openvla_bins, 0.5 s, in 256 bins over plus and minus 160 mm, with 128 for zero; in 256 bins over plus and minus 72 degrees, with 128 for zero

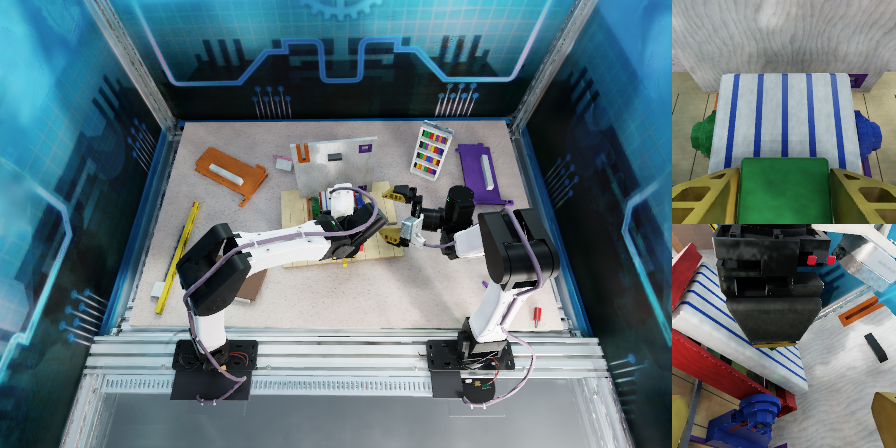R 123 -25 934, -98 -13 17, 4 -88 -47, 92. L 10 -28 954, -7 -40 91, 99 -11 3, 44. Camera 942, -2 -48 -88

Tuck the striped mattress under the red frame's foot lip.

128 128 128 128 128 128 253 128 134 126 128 128 127 0
